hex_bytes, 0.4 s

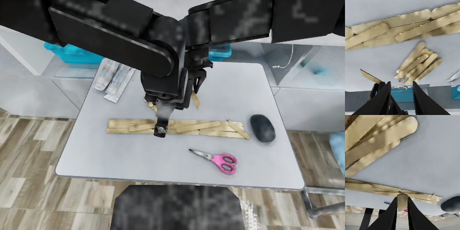R 66 385 315, 11 94 -33, 95 -1 31, 15. L 0 355 257, 8 92 37, -98 0 21, 32. Base. Camera 461, 0 86 50, 100 0 0

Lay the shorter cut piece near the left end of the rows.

7FF7A57EF86F7F0921E687B76868428198127FFA8C800800800
